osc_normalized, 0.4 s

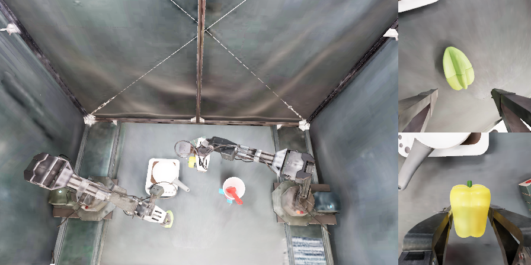R 158 5 121, -4 33 -94, 100 -4 -5, 39. L -97 142 83, -9 -44 -89, -31 -84 44, 69. Camera -220 5 1234, 43 -1 -90, 2 -100 2

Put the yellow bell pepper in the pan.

[-0.061, 0.269, 0.018, 0.035, -0.025, 0.094, 0.35, 0.000, 0.000, 0.000, 0.000, 0.000, 0.000, -1.00]
